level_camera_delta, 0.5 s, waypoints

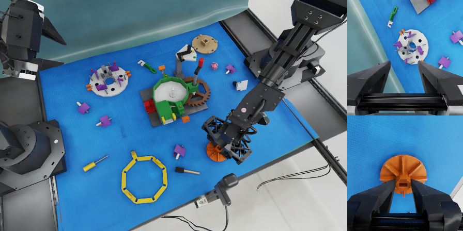R 163 606 198, 2 100 2, 65 0 -76, 21. L -261 348 345, 42 81 41, -16 51 -85, 40. Camera 646, 2 89 46, 100 -2 0

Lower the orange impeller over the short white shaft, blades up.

R496485495498499502479 L500500500500500500501
